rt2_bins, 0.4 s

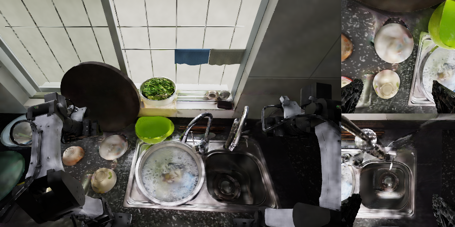R 276 -348 313, 44 2 -90, 0 -100 -3, 94. L 280 395 248, 35 -14 -92, 13 -97 20, 94. Camera -110 24 832, 67 4 -74, 4 -100 -2

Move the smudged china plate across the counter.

0 128 128 128 128 128 128 0 130 148 90 93 136 141 184
